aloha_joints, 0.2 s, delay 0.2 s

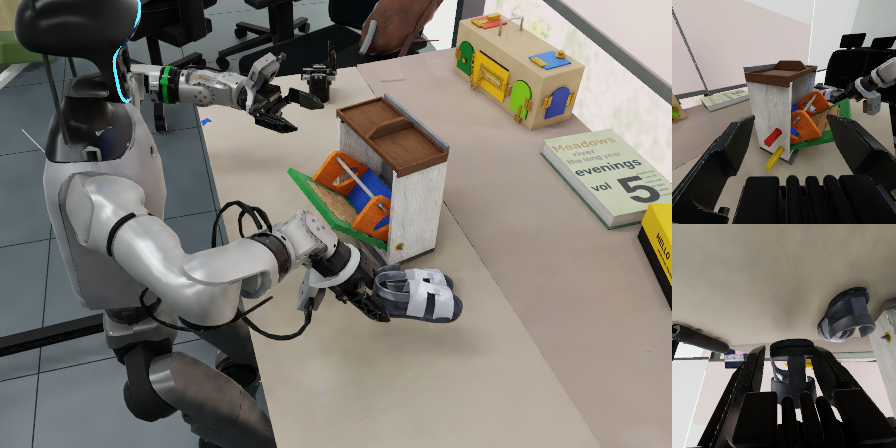R joints -76 -72 84 -15 -53 -8 57, 352 -187 81, 63 -19 -76, 24 97 -5, 47. L joints 5 69 -1 -15 -67 -5 -31, 301 167 183, 72 -69 2, -69 -72 0, 79. Camera 159 -756 767, 16 73 -67, 98 -21 0
[0.082, 1.202, -0.010, -0.261, -1.163, -0.095, -0.539, 0.99, -1.331, -1.254, 1.457, -0.254, -0.924, -0.147, 0.988, 0.59]

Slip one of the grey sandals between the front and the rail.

[0.082, 1.202, -0.010, -0.261, -1.163, -0.095, -0.539, 1.00, -1.708, -1.354, 1.333, -0.314, -0.375, -0.567, 1.275, 0.02]
